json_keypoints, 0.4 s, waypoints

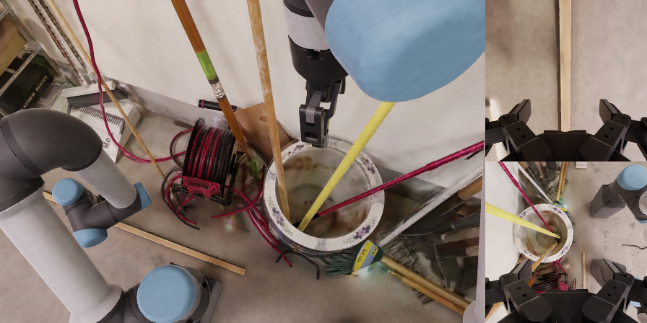R 300 66 895, -1 -26 -97, -100 0 1, 85. L 133 655 117, 0 4 -100, -100 0 0, 85. Camera 30 89 1305, 36 14 -92, 36 -93 0
{"right": {"points": [301.2, 96.6, 1010.6, 352.5, 66.0, 894.1, 247.7, 65.9, 895.1]}, "left": {"points": [133.0, 649.7, 236.5, 80.7, 654.7, 116.6, 185.3, 655.1, 116.6]}}

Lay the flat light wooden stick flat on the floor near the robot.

{"right": {"points": [301.1, 96.4, 1010.6, 352.6, 65.8, 894.1, 247.6, 65.7, 895.1]}, "left": {"points": [133.3, 649.9, 246.0, 81.1, 655.0, 126.1, 185.8, 655.5, 126.2]}}
